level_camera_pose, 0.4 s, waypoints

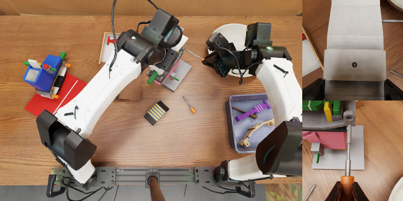R 209 625 350, -56 73 39, 58 0 82, 13. L 52 573 342, 30 85 44, 82 0 -57, 56. Camera 816, 1 95 30, 100 -1 0
R552656338444573539558500582013 L513643335530585544582500443056

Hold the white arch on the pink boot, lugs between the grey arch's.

R552656338444573539558500582000 L513646335530586542582500442015
